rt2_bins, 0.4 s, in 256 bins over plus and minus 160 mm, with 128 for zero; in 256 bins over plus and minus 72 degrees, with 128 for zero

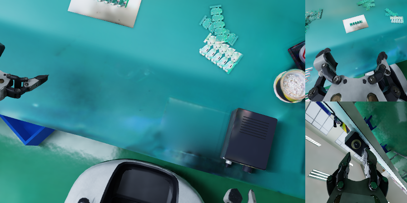R 203 -253 53, 94 -5 -34, -22 66 -71, 38. L 359 340 213, 78 -23 -58, -28 -96 0, 120. Camera 243 5 921, 15 4 -99, 27 -96 0

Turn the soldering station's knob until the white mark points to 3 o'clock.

1 128 128 128 128 128 128 172 128 128 128 128 128 128 0
